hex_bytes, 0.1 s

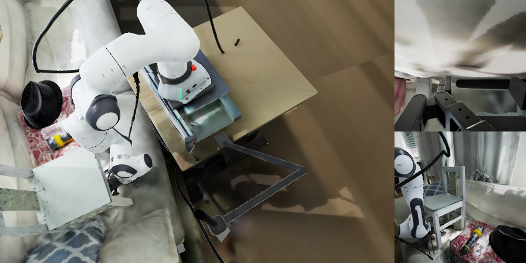R -485 1377 275, -77 60 -24, 38 11 -92, 70. Camera 1358, 0 92 39, 100 0 0

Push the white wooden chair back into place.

86980C7357D38B67ED347
